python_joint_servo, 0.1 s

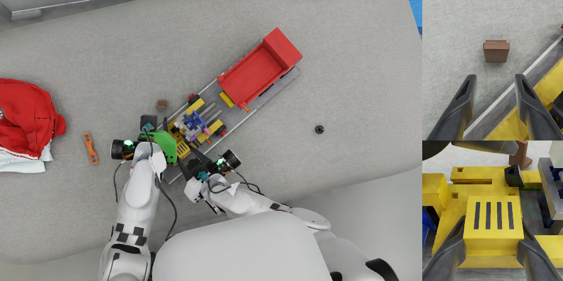R joints -26 0 59 33 28 -25 -9, 281 48 44, 84 44 -32, 47 -88 1, 30. L joints -30 11 -30 20 -22 7 30, 355 84 57, 74 -25 -62, -30 -95 2, 28. Camera 204 9 1023, 9 -3 -100, -22 -97 1
right.servo_j([-0.462, -0.004, 1.034, 0.572, 0.482, -0.433, -0.152])
right.gripper.move(0.030)
left.servo_j([-0.519, 0.199, -0.515, 0.347, -0.376, 0.128, 0.532])
left.gripper.move(0.028)

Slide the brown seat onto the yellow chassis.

right.servo_j([-0.458, -0.022, 1.029, 0.540, 0.494, -0.415, -0.141])
right.gripper.move(0.000)
left.gripper.move(0.027)
